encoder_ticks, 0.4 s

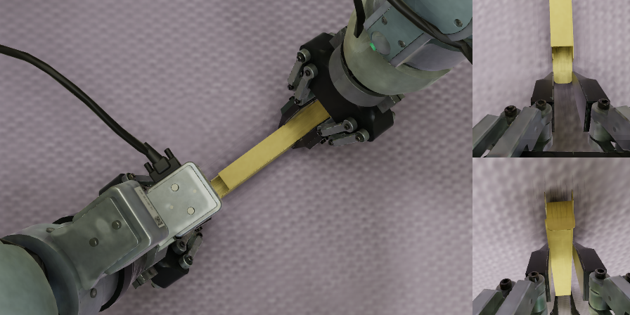R joints -30 74 -24 51 148 -16 69, 389 -47 12, -24 34 -91, -81 -58 0, 20. L joints 19 -54 81 -86 -63 16 -17, 328 35 11, 27 -39 -88, -82 -58 1, 16. Camera 302 3 706, 9 0 -100, 0 -100 0
1704,2895,1776,2633,3726,1870,2831,20,2263,1434,2965,1069,1330,2228,1852,16

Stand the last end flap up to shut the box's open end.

1702,2896,1776,2633,3725,1869,2830,17,2257,1438,2964,1054,1326,2241,1843,14
